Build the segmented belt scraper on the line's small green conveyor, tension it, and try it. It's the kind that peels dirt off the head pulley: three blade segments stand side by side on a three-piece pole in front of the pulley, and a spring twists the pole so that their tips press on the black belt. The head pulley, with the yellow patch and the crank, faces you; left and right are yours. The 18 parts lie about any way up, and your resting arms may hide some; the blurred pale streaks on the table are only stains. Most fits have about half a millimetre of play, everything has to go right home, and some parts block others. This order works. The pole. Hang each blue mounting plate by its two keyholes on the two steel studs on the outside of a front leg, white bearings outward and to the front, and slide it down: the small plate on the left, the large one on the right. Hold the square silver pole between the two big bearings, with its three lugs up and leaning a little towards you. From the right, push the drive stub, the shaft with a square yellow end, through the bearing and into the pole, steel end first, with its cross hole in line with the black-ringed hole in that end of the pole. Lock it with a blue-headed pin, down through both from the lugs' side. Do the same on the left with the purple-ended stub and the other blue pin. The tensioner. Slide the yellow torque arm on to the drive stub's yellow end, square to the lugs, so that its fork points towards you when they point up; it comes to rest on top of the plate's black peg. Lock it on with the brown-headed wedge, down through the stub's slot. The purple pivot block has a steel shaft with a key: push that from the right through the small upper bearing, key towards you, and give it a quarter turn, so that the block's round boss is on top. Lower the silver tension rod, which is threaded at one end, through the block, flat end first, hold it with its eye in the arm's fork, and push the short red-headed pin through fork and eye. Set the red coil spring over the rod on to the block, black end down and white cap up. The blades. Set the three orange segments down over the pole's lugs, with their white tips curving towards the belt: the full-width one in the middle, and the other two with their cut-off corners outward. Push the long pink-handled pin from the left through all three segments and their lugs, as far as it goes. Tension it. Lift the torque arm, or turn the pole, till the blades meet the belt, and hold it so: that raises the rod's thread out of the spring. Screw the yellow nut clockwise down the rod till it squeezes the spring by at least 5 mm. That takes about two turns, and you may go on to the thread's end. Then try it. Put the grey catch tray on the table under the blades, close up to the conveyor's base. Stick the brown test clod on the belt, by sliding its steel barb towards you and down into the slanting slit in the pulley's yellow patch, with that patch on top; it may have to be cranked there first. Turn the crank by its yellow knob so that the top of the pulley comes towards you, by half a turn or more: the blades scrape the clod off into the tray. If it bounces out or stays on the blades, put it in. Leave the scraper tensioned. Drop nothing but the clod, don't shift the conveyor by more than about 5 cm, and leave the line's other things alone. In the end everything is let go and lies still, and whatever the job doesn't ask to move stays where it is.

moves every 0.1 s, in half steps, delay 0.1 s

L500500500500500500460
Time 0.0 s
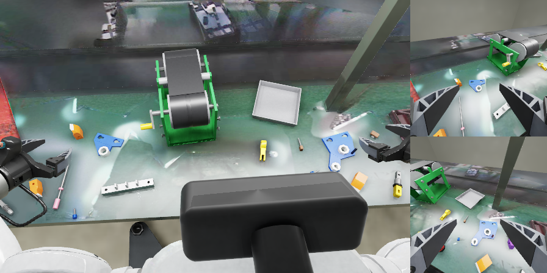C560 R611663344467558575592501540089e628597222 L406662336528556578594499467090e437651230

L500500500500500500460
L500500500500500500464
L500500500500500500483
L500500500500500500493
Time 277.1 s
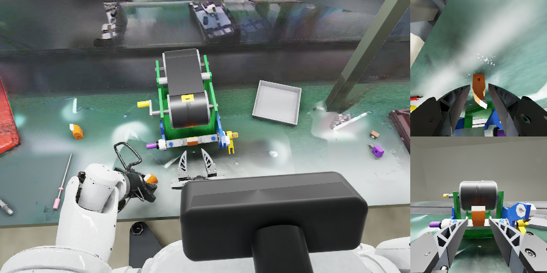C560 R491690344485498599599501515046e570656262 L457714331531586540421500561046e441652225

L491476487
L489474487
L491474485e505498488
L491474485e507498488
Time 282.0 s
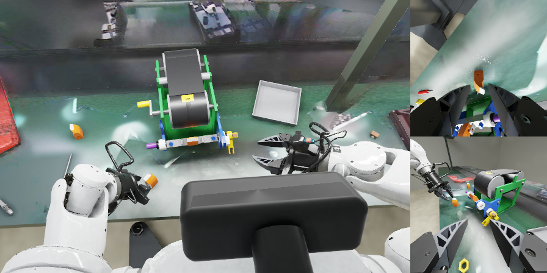C560 R536677339417541537541501591046e630603266 L454706327531586540421500561046e440650222

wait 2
L486506501501502508500e496498500
L442518500504508530500e481492492
L390526498508516557500e463482487
L354520501512526577500e449472480
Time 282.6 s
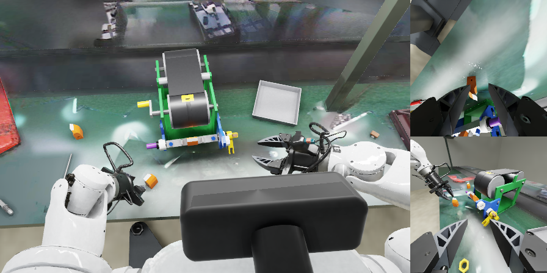C560 R536677339417541537541501591046e630603266 L445708328519589541424487564046e438649221

L343500508515538587500e440466477
L356478515513548589500e437460479
L384464521512552585500e439458483
L422458526510550573500e447460488
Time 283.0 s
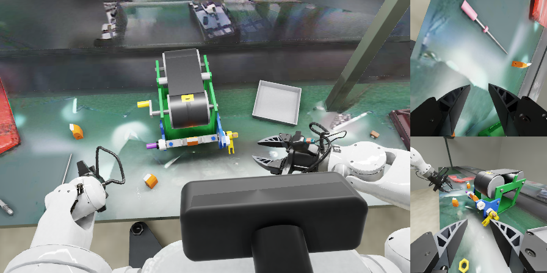C560 R536677339417541537541501591046e630603266 L415706331477582552468443575046e427643218

L454466521506542555500e458466493
L481482513502528532500e474478496
L494496504499512512500e488490499
hold
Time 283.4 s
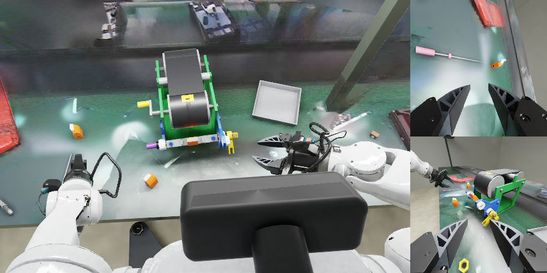C560 R536677339417541537541501591046e630603266 L406699335466570563508435576046e419637216

hold
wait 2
L499500512502506506500e495500508
L497500542502520520500e484500527
L494498578503540540500e468498554
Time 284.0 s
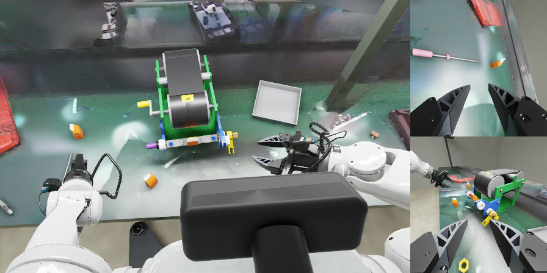C560 R536677339417541537541501591046e630603266 L406700337466568565514436575046e418636218

L488494603504556558500e456492577
L481494611499564570500e449482586
L470498602494566578500e447472590
L455500587490564577500e450462582
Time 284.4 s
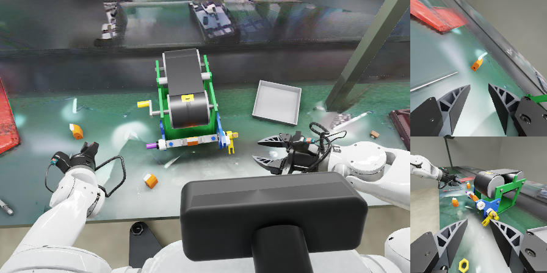C560 R536677339417541537541501591046e630603266 L404700356469554578567454558046e410634231

L439504562485556571500e457458569
L433500539484540557500e466462550
L448496522489522535500e480474531
L477494512497508514500e491488513
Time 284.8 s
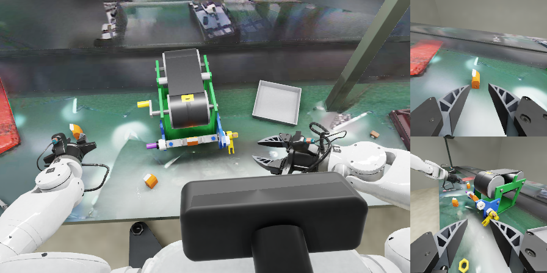C560 R536677339417541537541501591046e630603266 L394702366475550583595496532046e402627243

L496498504
hold
hold
hold
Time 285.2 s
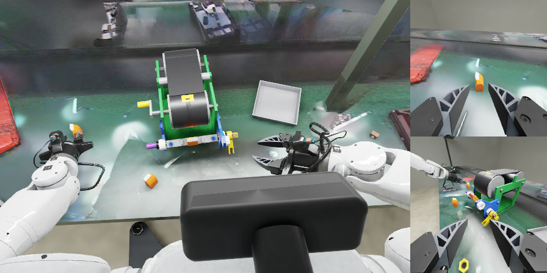C560 R536677339417541537541501591046e630603266 L392702367475550583596500530046e401626245

L499508508
L497518514
L499524518
L498522520
L499512514
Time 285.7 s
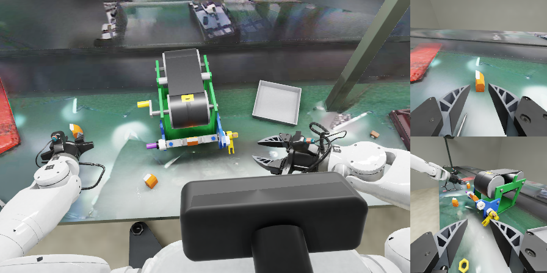C560 R536677339417541537541501591046e630603266 L391705369475550583596500529046e403629247

L499510512
L499514512
L501516514
L501514514
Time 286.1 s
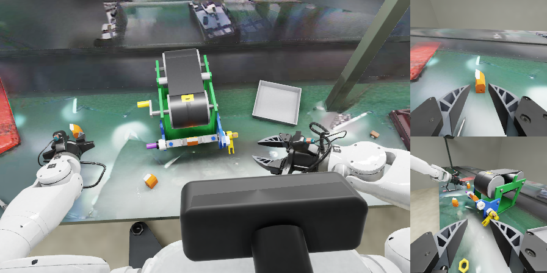C560 R536677339417541537541501591046e630603266 L390708371474550583596500530046e405631249

L501512514
L499510512
L501508512
L501508512
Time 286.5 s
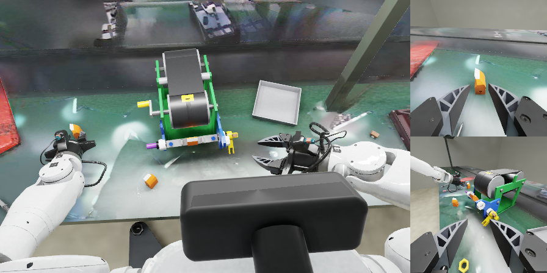C560 R536677339417541537541501591046e630603266 L390711373474550583596500530046e407633252

L501506512
L499506510
L501504510
L501506510
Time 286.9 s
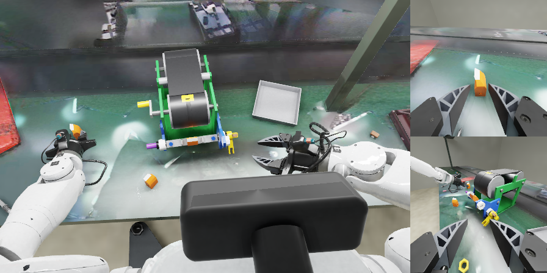C560 R536677339417541537541501591046e630603266 L389712375474550583595500530046e409634254

L501504510
L499504508
L501504510
L501504510
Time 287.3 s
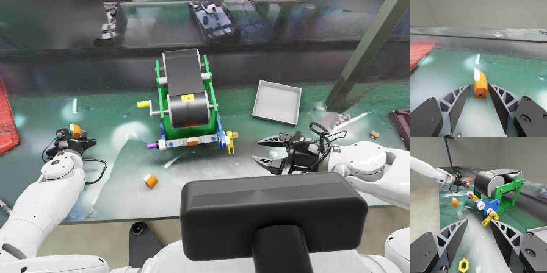C560 R536677339417541537541501591046e630603266 L389714376474550583596500530046e410635256

L501502512
L501502512
L501504510
L502502506
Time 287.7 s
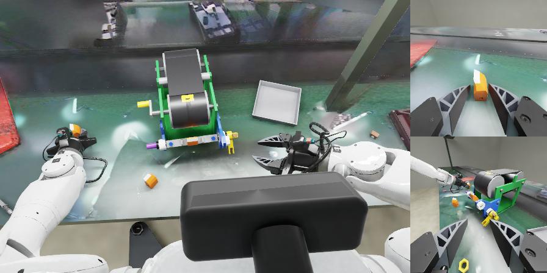C560 R536677339417541537541501591046e630603266 L388714378474550583595500530046e411636257

L502500504
L504500504
L504500502
hold
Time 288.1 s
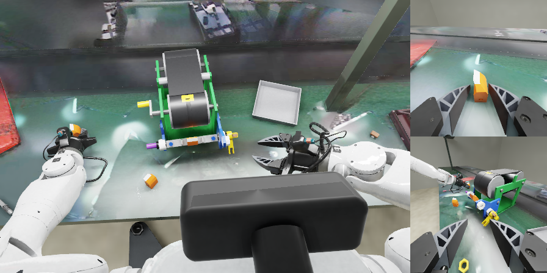C560 R536677339417541537541501591046e630603266 L388715378474550583595500530046e411636258

hold
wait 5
L500500500500500500460
L500500500500500500460
L500500500500500500467
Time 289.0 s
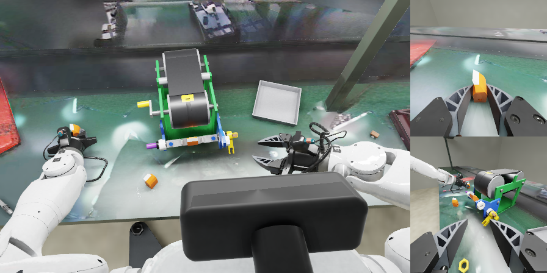C560 R536677339417541537541501591046e630603266 L388715379475550583596500530028e411636258

L500500500500500500478
L500500500500500500478
L500500500500500500478
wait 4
L500488500
L500476500
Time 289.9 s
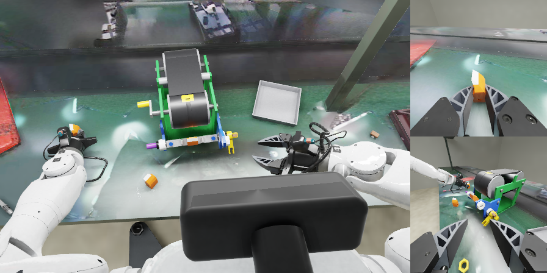C560 R536677339417541537541501591046e630603266 L389714379475550583596500529023e411636258

L496468500
L494476500
L494478500
L494474498
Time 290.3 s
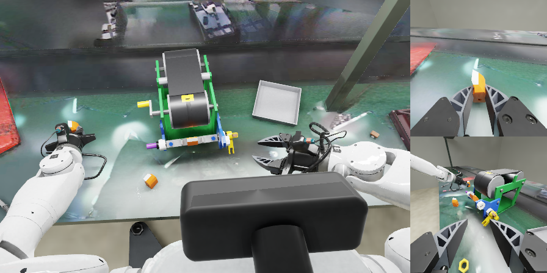C560 R536677339417541537541501591046e630603266 L389709379475550583596500529023e409634256

L496468500
L496476498
L496490498
L494500498
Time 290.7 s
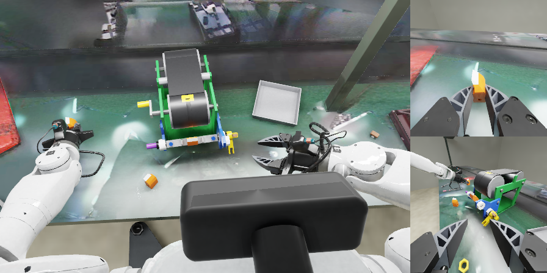C560 R536677339417541537541501591046e630603266 L389705379475550583596499529023e407632254

L494500500
L496500500
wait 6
L506488506502506504490e496496500
L535460519509522513490e486484497
L582424532516544521490e474470496
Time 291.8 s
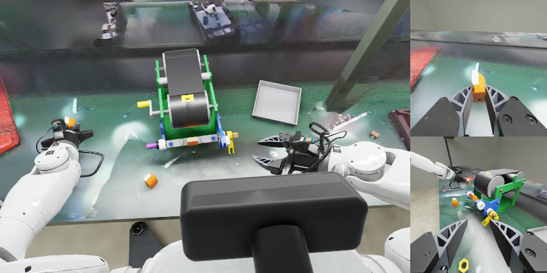C560 R536677339417541537541501591046e630603266 L390703380476548584597502526023e406631254

L630404528520564530490e466456493
L668400505523580536490e461446491
L697416465521590536490e459438487
L707442418515594535490e459432485
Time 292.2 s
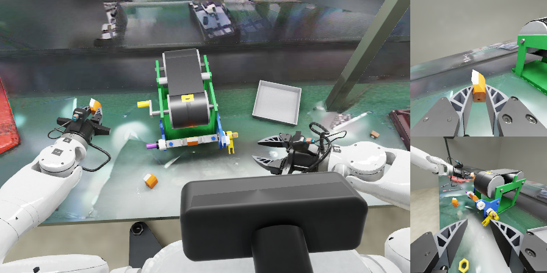C560 R536677339417541537541501591046e630603266 L419684383512533594595523480023e399622252

L700464377510592533490e463430483
L672484351506586529490e469432484
L636496346502574522490e477440484
L592504369499556516490e483454487
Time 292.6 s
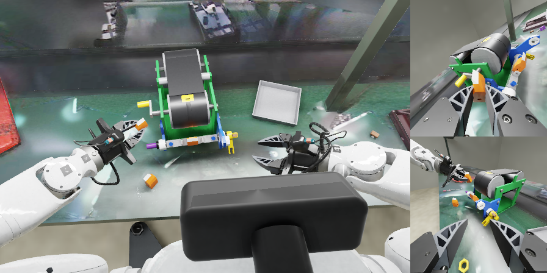C560 R536677339417541537541501591046e630603266 L458678357560534572558544431023e393610249

L553502416497534508490e491472491
L519500465500514504490e496488498
L505500490
hold
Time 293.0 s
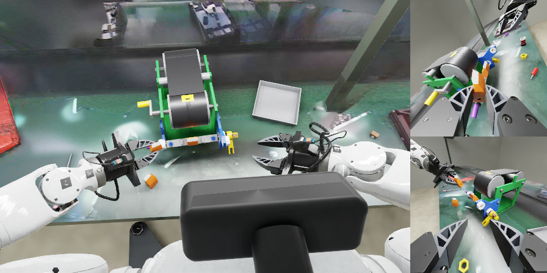C560 R536677339417541537541501591046e630603266 L467678343571538559540546421023e391604248

hold
hold
L512504503500506500490e504512506
L535514515504516502490e514540521
L562528531508528507490e529570540
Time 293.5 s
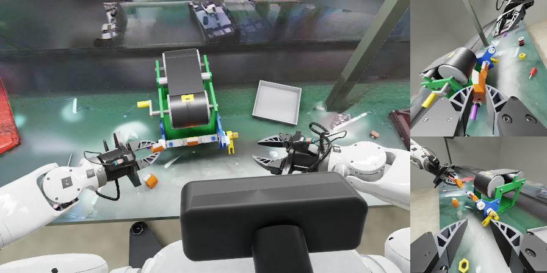C560 R536677339417541537541501591046e630603266 L469679343573539556537547420023e392607249

L577532540509534509490e542582555
L573526542507532509490e546574558
L552516532506520506490e535548541
L525502518504508502490e517520519
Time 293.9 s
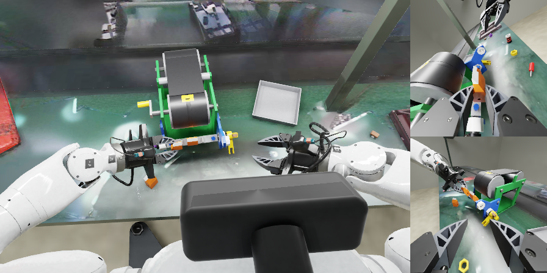C560 R536677339417541537541501591046e630603266 L482686349581542541515552416023e398619258

L508500505
hold
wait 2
L500504502
L502506504498498500490
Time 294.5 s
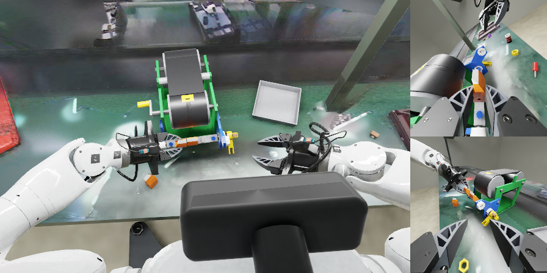C560 R536677339417541537541501591046e630603266 L484686350582542539513553416023e400622260

L504508506
L504504504
L502506502
L500508502
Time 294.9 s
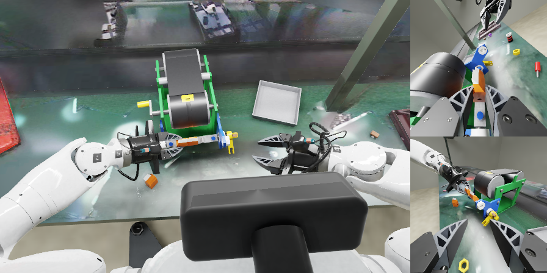C560 R536677339417541537541501591046e630603266 L484687352581542540514553416023e401623261

L500510504
L500508504
L500506502
hold
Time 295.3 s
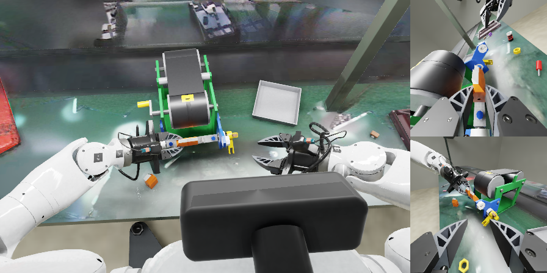C560 R536677339417541537541501591046e630603266 L484688352581542540514553416023e402623261

hold
hold
L500504500
L500508502
L500508504
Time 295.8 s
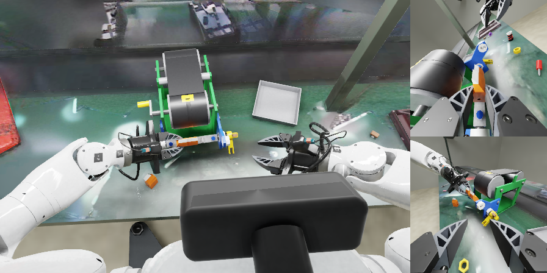C560 R536677339417541537541501591046e630603266 L484689353581542540514553416023e402624262

L500508504
L500508504
L500508504
L500508504
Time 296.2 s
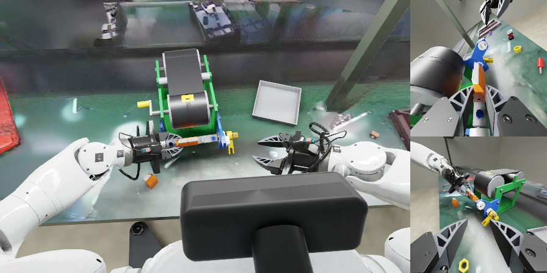C560 R536677339417541537541501591046e630603266 L484690353581542540514553416023e403625262

L500510506
L500510504
L500504502
hold
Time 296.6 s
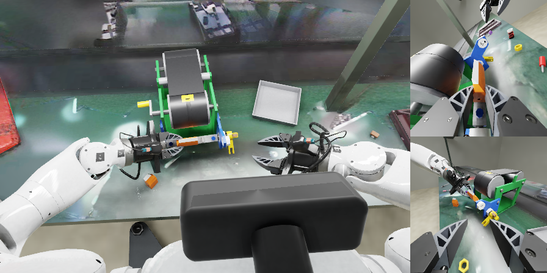C560 R536677339417541537541501591046e630603266 L484692354581542540514553416023e404626263

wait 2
L498502500500500500516
L498502500500500500516
L500502500500500500513
hold
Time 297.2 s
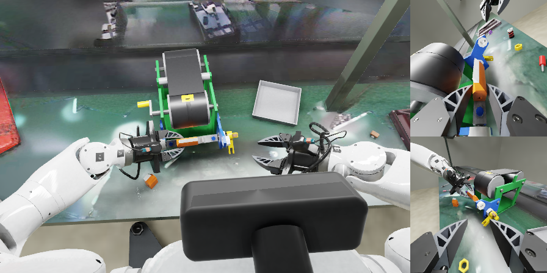C560 R536677339417541537541501591046e630603266 L484692354581542540514553416036e404626263

hold
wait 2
L492496495
L486492493
L483492493
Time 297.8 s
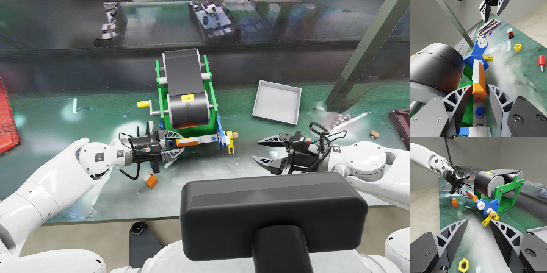C560 R536677339417541537541501591046e630603266 L483692354581542540514553416037e404625263

L488492493
L488494493
L488492493
L488492493
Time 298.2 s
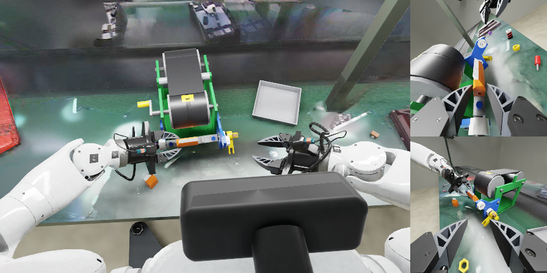C560 R536677339417541537541501591046e630603266 L481691353581542540514553416037e402624262

L490494493
L490494495
L490494495
L490494495
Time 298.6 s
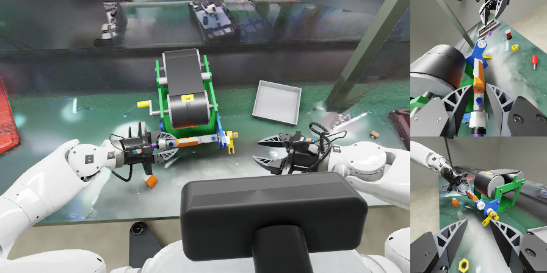C560 R536677339417541537541501591046e630603266 L479690352581542540514553416037e401622261

L492494495
L492494495
L492494495
L492496495
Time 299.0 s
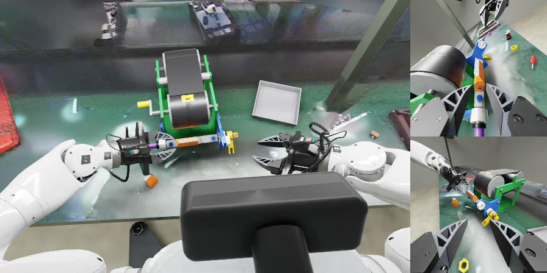C560 R536677339417541537541501591046e630603266 L477689351581542540514553416037e400621260

L492494495
L492494493
L490494493
L492496495
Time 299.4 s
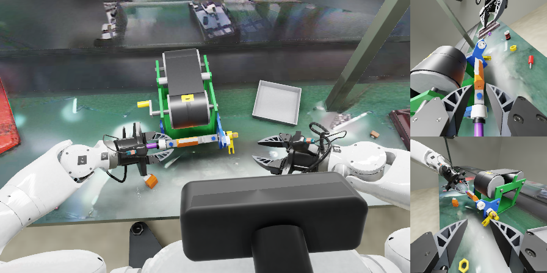C560 R536677339417541537541501591046e630603266 L475688350581542540514553416037e399620259

L496496498
hold
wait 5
L492494505502504502500e500494506
L469478514506514506500e494480522
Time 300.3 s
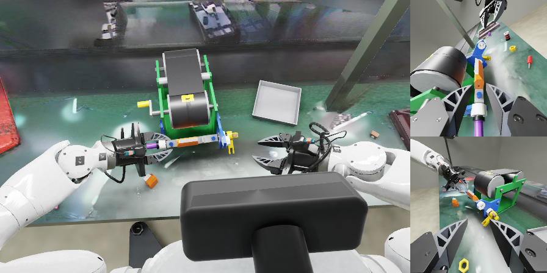C560 R536677339417541537541501591046e630603266 L475687350582542539513553416037e398618259

L432458529511524513500e489460535
L398438542516528521500e487446541
L380426547520526524500e485438537
L389428542518520521500e488444527
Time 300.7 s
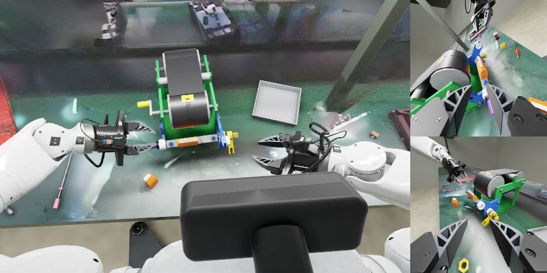C560 R536677339417541537541501591046e630603266 L461679353584548527492559419037e397612265

L419450530513510517500e491460515
L465474517508502507500e496482504
L492492503
hold
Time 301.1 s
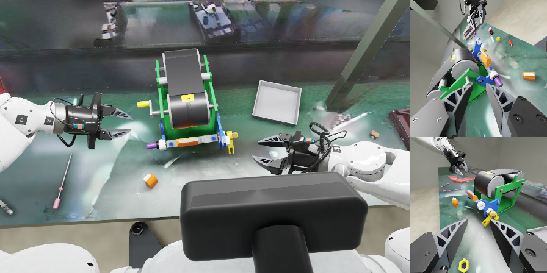C560 R536677339417541537541501591046e630603266 L448671357581553525481563425037e395605268

hold
hold
L502504500500502502500e502500502
L512514495500506506500e503500508
L527524490501512512500e505500514
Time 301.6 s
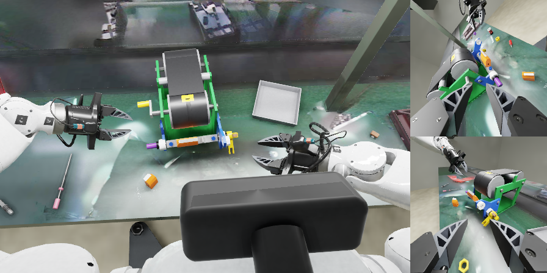C560 R536677339417541537541501591046e630603266 L448672357581554524480563425037e395605268

L541532485501518516500e506498521
L550540480502522520500e510496527
L556546476504528524500e512494531
L556550472508534529500e513490537
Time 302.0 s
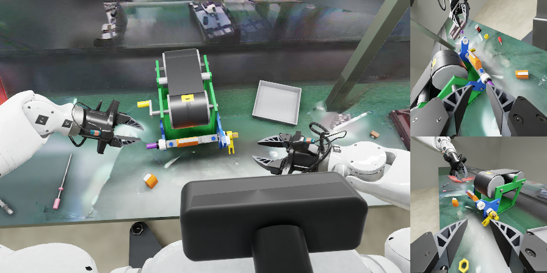C560 R536677339417541537541501591046e630603266 L456680353575565514462560429037e397604272

L554550472512538531500e515486539
L548548472516540533500e517482541
L542546473519544534500e519478544
L534542473521548536500e521472544
